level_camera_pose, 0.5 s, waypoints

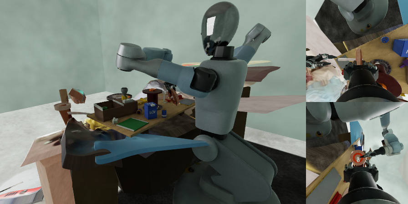R 276 277 1263, -88 34 -33, -32 -94 -12, 65. L 140 307 1205, 22 91 36, -88 34 -32, 26. Camera 1052, 0 29 96, 100 1 0
R569569566412534467468406488065 L535577551522591536412534468026

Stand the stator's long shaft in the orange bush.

R565557578407527477478405478065 L537577552508593535404517479000
